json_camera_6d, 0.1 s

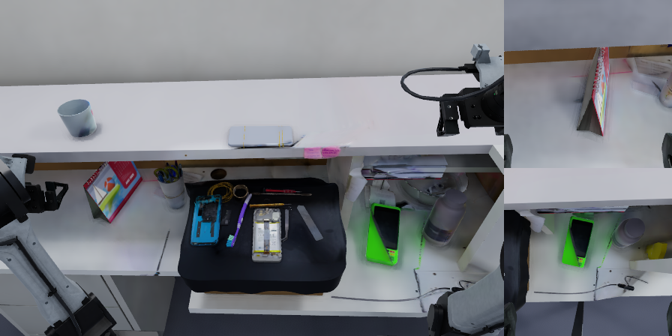R 386 -69 630, 6 30 95, 100 -1 -6, 98. L -512 47 882, 14 -26 96, 99 2 -13, 98. Camera 872, -3 -74 -67
{"right": {"position": [0.386, -0.069, 0.630], "rotation": [0.012, -0.953, 0.304, 0.998, -0.007, -0.064], "gripper": 0.098}, "left": {"position": [-0.512, 0.047, 0.882], "rotation": [-0.013, -0.966, -0.257, 0.991, 0.023, -0.135], "gripper": 0.098}}

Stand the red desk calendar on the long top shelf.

{"right": {"position": [0.386, -0.069, 0.630], "rotation": [0.013, -0.953, 0.303, 0.998, -0.007, -0.064], "gripper": 0.098}, "left": {"position": [-0.507, 0.066, 0.906], "rotation": [-0.006, -0.944, -0.330, 0.975, 0.068, -0.211], "gripper": 0.098}}
